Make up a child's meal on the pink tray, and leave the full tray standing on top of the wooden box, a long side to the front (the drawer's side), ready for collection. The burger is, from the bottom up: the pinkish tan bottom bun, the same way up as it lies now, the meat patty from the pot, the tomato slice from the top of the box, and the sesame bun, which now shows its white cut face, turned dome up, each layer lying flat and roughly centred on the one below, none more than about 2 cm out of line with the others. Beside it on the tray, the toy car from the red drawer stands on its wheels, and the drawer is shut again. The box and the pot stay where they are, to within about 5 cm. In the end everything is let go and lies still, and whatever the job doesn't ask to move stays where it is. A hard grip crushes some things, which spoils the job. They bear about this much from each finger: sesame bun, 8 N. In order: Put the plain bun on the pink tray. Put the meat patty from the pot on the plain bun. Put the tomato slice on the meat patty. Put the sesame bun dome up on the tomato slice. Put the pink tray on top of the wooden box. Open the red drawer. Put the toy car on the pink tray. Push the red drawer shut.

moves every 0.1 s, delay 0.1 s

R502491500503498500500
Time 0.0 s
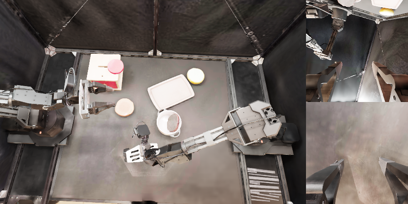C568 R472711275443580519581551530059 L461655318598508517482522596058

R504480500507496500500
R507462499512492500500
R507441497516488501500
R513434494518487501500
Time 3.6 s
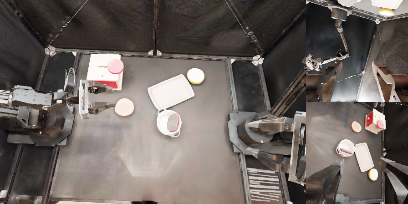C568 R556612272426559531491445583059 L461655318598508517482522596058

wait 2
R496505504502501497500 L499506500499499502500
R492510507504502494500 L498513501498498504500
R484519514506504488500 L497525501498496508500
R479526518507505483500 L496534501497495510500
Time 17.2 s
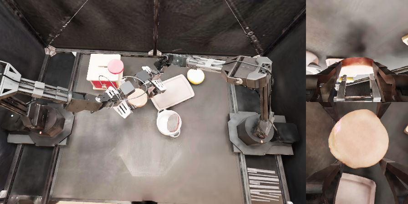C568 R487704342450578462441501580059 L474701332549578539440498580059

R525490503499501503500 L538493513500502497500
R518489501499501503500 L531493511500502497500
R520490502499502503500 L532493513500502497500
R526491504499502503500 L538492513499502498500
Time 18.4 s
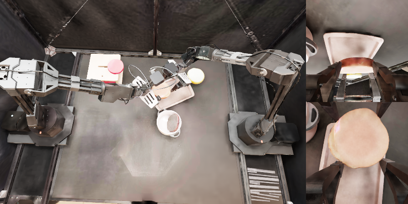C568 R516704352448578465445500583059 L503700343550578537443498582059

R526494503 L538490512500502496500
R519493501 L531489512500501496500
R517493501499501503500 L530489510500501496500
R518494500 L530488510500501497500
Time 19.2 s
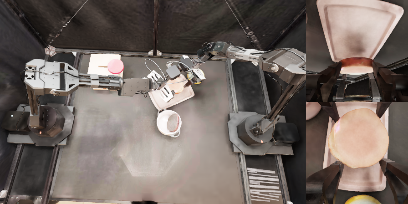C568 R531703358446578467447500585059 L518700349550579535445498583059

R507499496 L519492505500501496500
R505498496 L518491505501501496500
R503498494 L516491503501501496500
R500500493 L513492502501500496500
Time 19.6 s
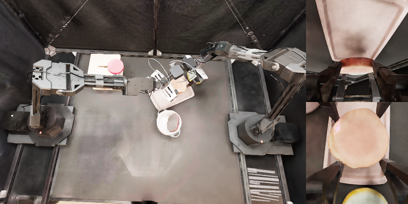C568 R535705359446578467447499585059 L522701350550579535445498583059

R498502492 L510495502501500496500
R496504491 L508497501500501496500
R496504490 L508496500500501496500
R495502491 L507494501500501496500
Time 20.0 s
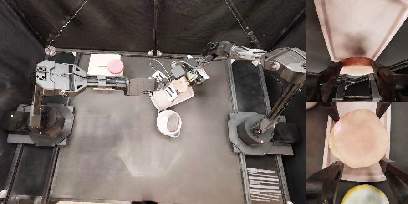C568 R536705360446578468447498585059 L523702351551579535445498583059

R494501491497499501500 L507492500500501496500
R494501491497499502500 L507490501501501496500
R494500490497499502500 L506491500501501496500
R494500490497500501500 L507490500501501497500
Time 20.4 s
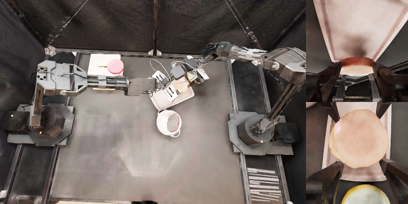C568 R536706360446578468447499585059 L523703351551579535445498583059

R494500490497500501500 L507490499500501496500
R494500490497499501500 L507490499500501496500
R494500490497499501500 L507490499500501496500
R493508488497499501500 L506499498500501497500
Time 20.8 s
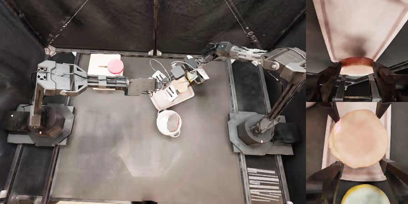C568 R536706360446578468447498585059 L523703351551579535445498583059

R492517488497499501500 L505508497500501497500
R492522487497500501500 L504513497501501496500
R492521486497500501500 L505513496501501496500
R492517486497499501500 L505510496501502497500
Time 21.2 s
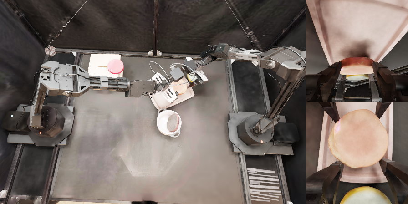C568 R536711360446578469447498585059 L523708351551578536444498583059

R492513485496499501500 L505504497500502497500
R495507489496499501500 L502502496500502497500
R498504492496499501500 L500501496500501497500
R501502496497499501500 L498501495500501497500
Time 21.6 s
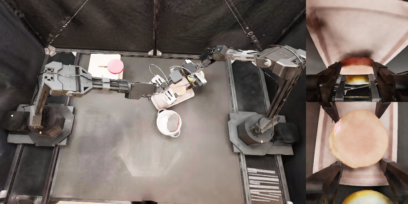C568 R536715360446578468448498585059 L523712351551578536444498583059

R503501500 L495502495
R503501501 L497501496
R505501503 L497496495
R507501504 L496493495
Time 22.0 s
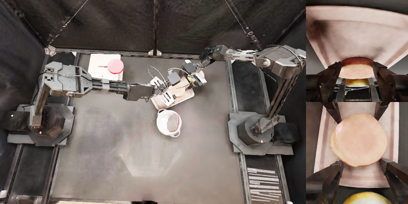C568 R536714359446577466446499584059 L521715350552577536445499583059

R510497506 L494488493
R513494507 L494481492
R511495506 L497481493
R508496505 L500482494
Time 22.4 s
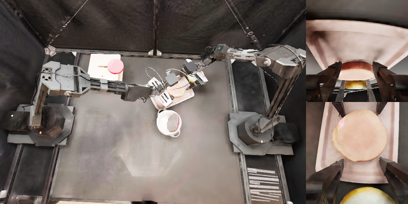C568 R537714360446576465446500584059 L519716349551578536445498583059

R505497503 L502485495
R504497504 L503486494
R504497503 L503485495
R504497503 L503485495501501497500
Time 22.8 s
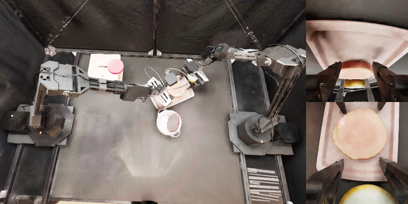C568 R538714360446576465446500584059 L518714349551578536444499583059

R504498503 L503489496
R503500501 L502495497
L501497498
hold
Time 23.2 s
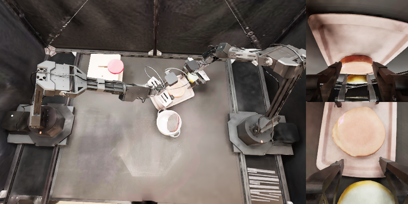C568 R539713361445576466447500585059 L519711348553577536445499583059

hold
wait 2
R502492500 L499492499
R504484501 L497483498
R504471497502498499500 L490473495499498499493
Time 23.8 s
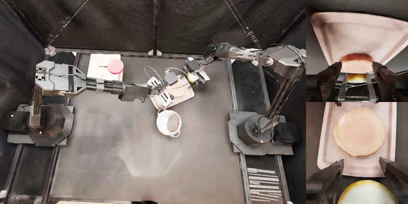C568 R540711361446576465446500584059 L519710348554576536445500583059

R504462493504497498500 L485469492497496498493
R499465481509493496494 L481474491494490496493
R495472470512489493494 L479483491492486494500
R494486473508490495500 L485493494495490497500
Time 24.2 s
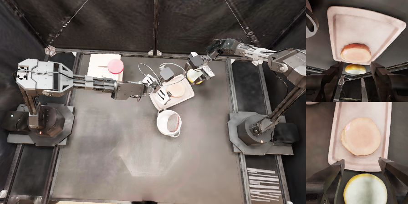C568 R541699359450581469442495582055 L514699345554576536438507578051

R495488473508490495500 L484496494495490497500
R497488471511489494500 L480496493494486495500
R494484463514486494494 L477493491492484493494
R492484460514485495494 L476494491492485493494
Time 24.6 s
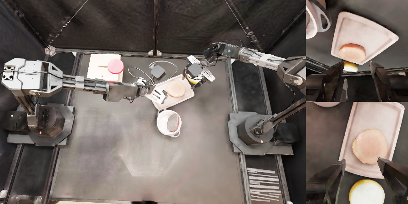C568 R539693349459588474431489572052 L508696342554575539427519565048

R493487461514485496495 L476494491492485493494
R493489461514484497500 L476494492492484493500
R493494460514484497500 L476494491493485492495
R492497459513483497500 L475496491493485492500
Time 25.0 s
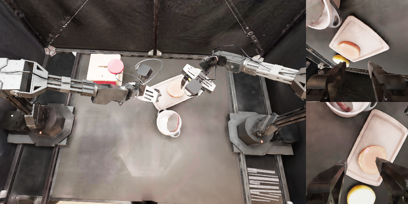C568 R536687336467593483419481555047 L500692339555573541418536546041

R492501459512483496494 L475496491493486492495
R493504459512483496494 L475498491492487492500
R493506459512482497495 L475497492492487492500
R492507459512482498500 L475498492492486492500
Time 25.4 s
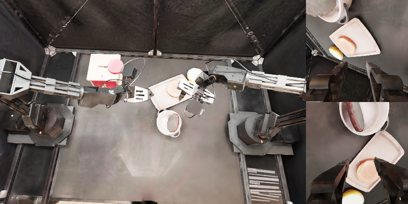C568 R532685322473596492409477534041 L492688335557570542418552524036

R492508459512482498500 L476498492492487491494
R492508460512482499500 L476498492493488491494
R495508474508488499500 L483503496496493496500
R498507487503494499500 L483504495496493496500
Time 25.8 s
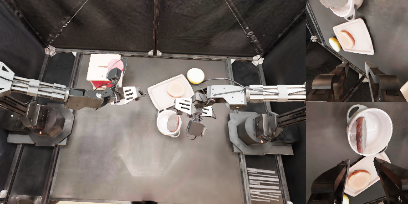C568 R529686308475597500404475510040 L484684332560567544424565503031

R500507498 L480503494494491493500
R500506500 L485503496496493496500
R500506499 L486504497496494497494
R500506499 L485505497495494496494
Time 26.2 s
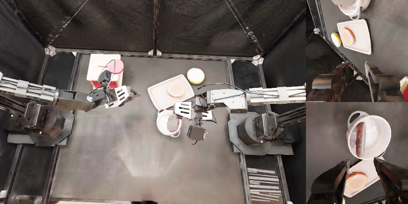C568 R529686306475597501404475507040 L479681330563564544432573491029

R501506500 L485505497495494496500
R500504500 L490507498498497499500
R501503499 L492508499499497500500
L491508499499497500500
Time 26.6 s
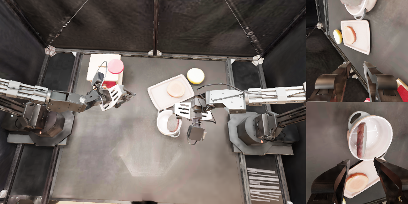C568 R529687306476597501403476507040 L476679328565562543439577481025

L491507498498497499500
L491507499498497499500
L491508499498497499500
L492509499498498500500
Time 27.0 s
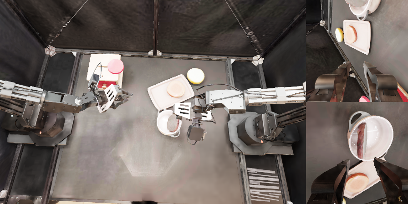C568 R529688306476597501403476507040 L473678327567560543446580474025

L495510500
L497511501501500504500
L498511502502500504500
L498512503502500504500
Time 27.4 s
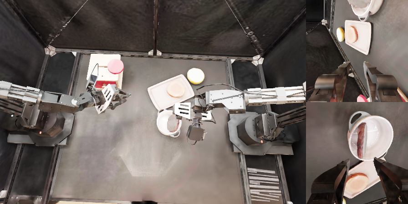C568 R529688306476597501403476507040 L471677327569559543448581472025

L499512503502500504500
L499511502502500504500
L499509502501499504500
L499506501
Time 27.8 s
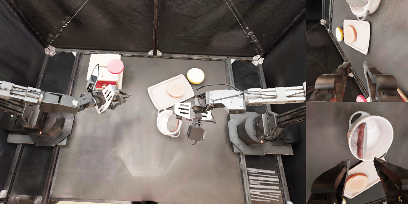C568 R529688306476597501403476507040 L471679327567560544447580472025

L500504500
hold
hold
hold
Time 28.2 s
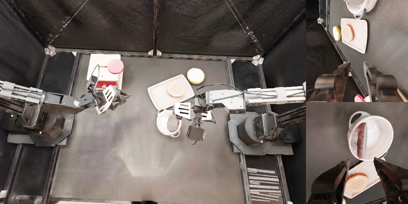C568 R529688306476597501403476507040 L471681327566561544445579472025

hold
R497508500
R495516500
R494520500
R495518500
R496515500
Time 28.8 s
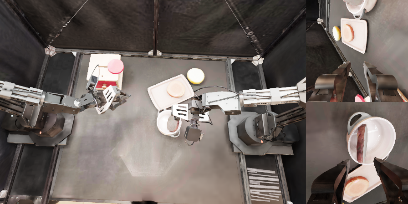C568 R527693306476597501403476507040 L471681327566561544445579473025

R497509500
R498508500
R498507500
R498509500
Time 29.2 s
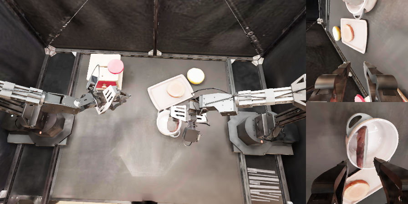C568 R526696306476597501403476507040 L471681327566561544445579473025

R498508500
R498508500
R498507500
R499504500500501500494
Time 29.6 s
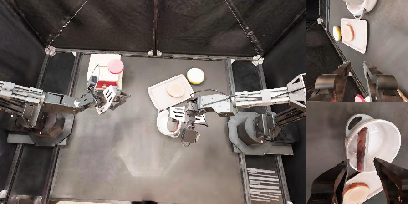C568 R526699306476597501403476507040 L471680327566561544445579473025

R500501500500501500494
R500501500500501500488
R500501500500500500488
R500500500500500500488
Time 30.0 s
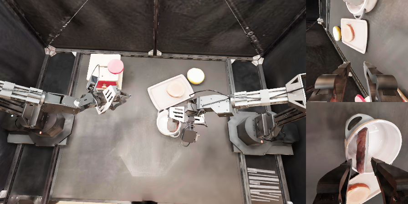C568 R525700306476597501403476507028 L471680327566561544445579473025

R500500500500500500488
R500500500500500500489
R500500500500500500491
R500500500500500500492
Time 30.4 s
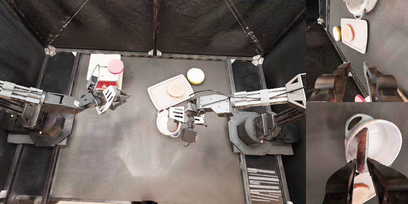C568 R525700306476597501403476507015 L471680327566561544445579473025

R500500500500500500495
R500500500500500500495
R500500500500500500504
hold
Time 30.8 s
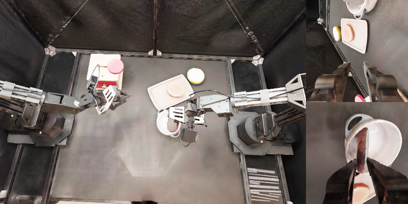C568 R525700306476597501403476507015 L471680327566561544445579473025

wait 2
R499494500
R497489500
R495473500
R491457500
R491444501
R492438500
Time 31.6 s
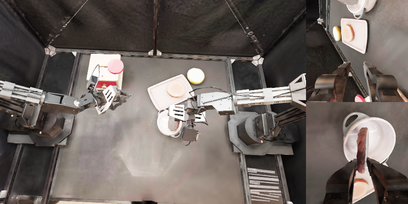C568 R525692307478598501403478507015 L471680327566561544445579473025

R493445499501500511500
R493454499502500519500
R495465506503502523500
R499473514503504523500
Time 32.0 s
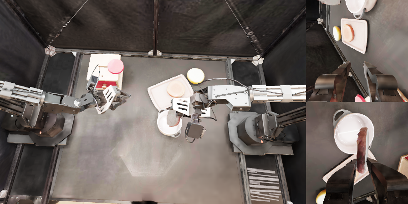C568 R524676307466594503406466507015 L471680327566561544445579473025

R503483525503508523500
R505490535503511522500
R507494540503513521500
R507495541504513521500
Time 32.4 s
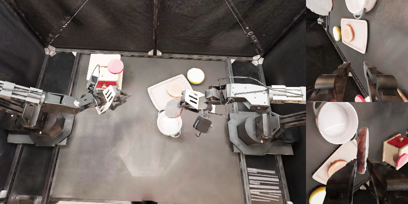C568 R525672315444582511419443513015 L471680327566561544445579473025

R507495542505513520500
R507496542506514520500
R508496544507514519500
R508496543507513518500
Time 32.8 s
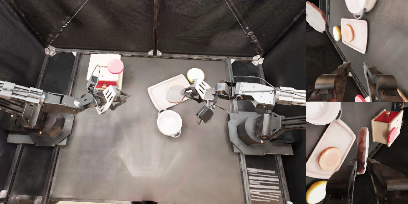C568 R528671328431568524435427520015 L471680327566561544445579473025

R506496531505509513500
R506501530504509511500
R506507533505510510500
R507510535504510509500
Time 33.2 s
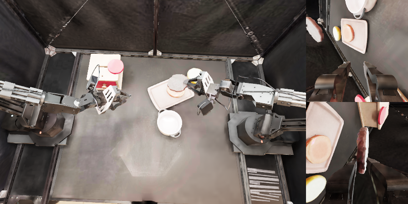C568 R531671341424552539452415521015 L471680327566561544445579473025

R506521527503508507500
R503531519502506505500
R502535514501504504500
R502524509500503503500
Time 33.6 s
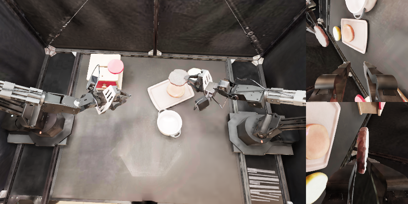C568 R533678349424545547460411521015 L471680327566561544445579473025

R502521506
R501520502
R500519502
R501517502499501502500
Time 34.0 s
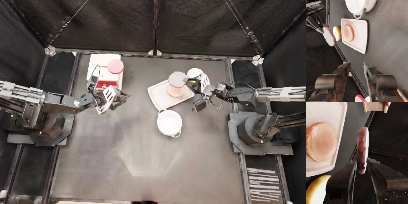C568 R534686351424544549462410522015 L471680327566561544445579473025

R501513502
R501511502
R501509502
R501509502
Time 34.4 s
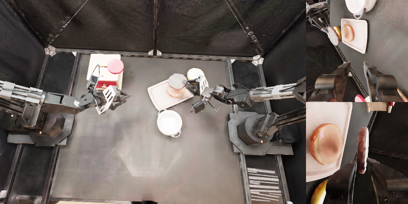C568 R534692351424543549463410522015 L471680327566561544445579473025

R501509501
R502509502
R501505501
R501502501
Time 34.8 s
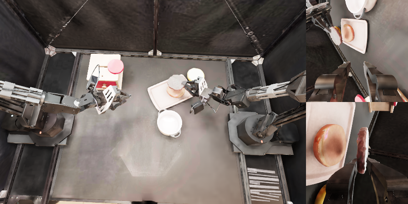C568 R533695351424543549464410522015 L471680327566561544445579473025

hold
hold
R502501501
R502501501
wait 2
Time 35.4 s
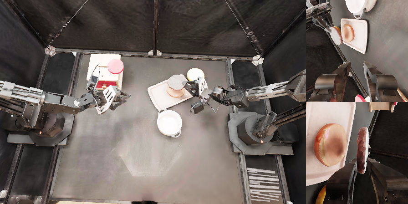C568 R534695351424542549464409522015 L471680327566561544445579473025

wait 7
R498509499
R497518499
R497518499
R498514499
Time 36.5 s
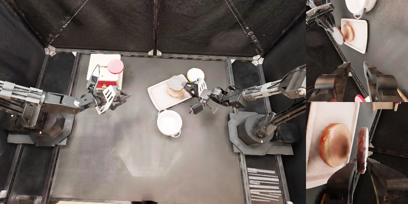C568 R534699352425543550464410523015 L471680327566561544445579473025

R498510498
R498506498
R498503498501498500514
R498500498501498500506
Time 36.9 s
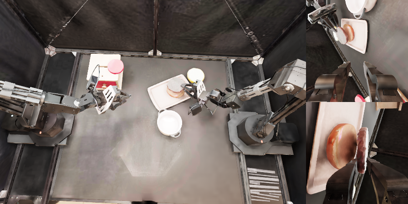C568 R534703352425543550465409524016 L471680327566561544445579473025

R498497499501499500510
R497495501501500500505
R502498497
R506500495
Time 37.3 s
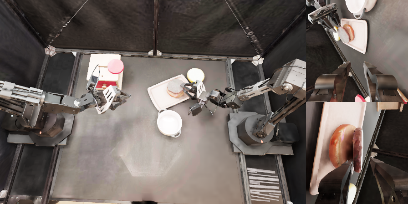C568 R534703352425543549464410524027 L471680327566561544445579473025

R510503492
R512507491
R511507491
R510504493
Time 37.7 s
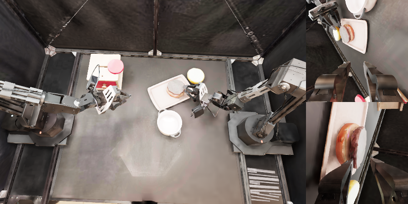C568 R537705350424542550465409523028 L471680327566561544445579473025

R509501494
R508500494
R508499495
R508498495
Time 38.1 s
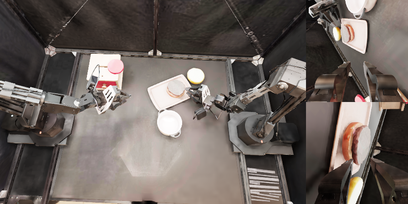C568 R540706347424543550465410524028 L471680327566561544445579473025

R508497495
R506496497
R503497498
R501497499
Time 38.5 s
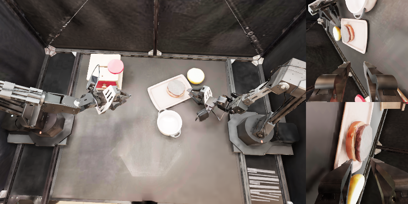C568 R542706346424543550464410524028 L471680327566561544445579473025

R501497499
R501497499
R500497499
hold
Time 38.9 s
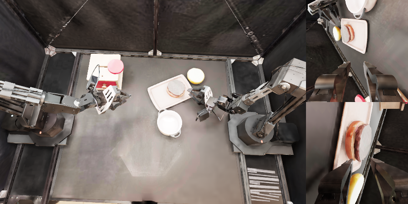C568 R542705346424542550465409523028 L471680327566561544445579473025

hold
hold
R503491497
R506483496
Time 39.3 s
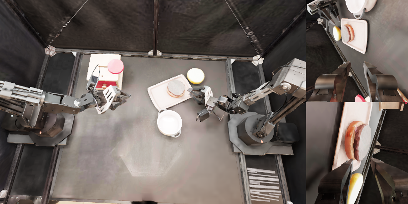C568 R542704346424542550464409522028 L471680327566561544445579473025

R494471500500498503500
R481465504500496506500
R470469510501495508500
R462474515502494509500
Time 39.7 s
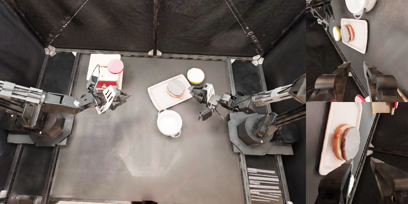C568 R540696345421540547466408521028 L471680327566561544445579473025

R459479517501493508500
R469486514500496506500
R469487514501495506506
R465486515501494507506
